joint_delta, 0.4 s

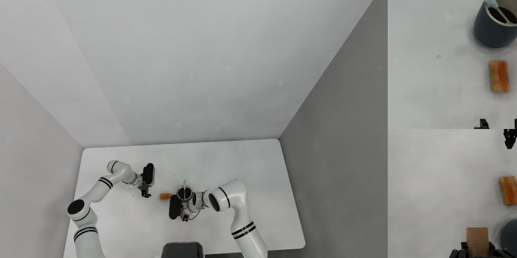R joints 113 102 -32 80 28 10 -87, 262 27 69, 1 25 -97, 100 -8 -1, 28. L joints -53 -84 -50 -54 -85 71 248, 375 209 66, 0 -18 -98, -100 -4 1, 43. Camera 52 -28 1303, 49 1 -87, 1 -100 0

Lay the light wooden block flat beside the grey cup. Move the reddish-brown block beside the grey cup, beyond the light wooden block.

R556596474377518578561485 L499562462568457555603501
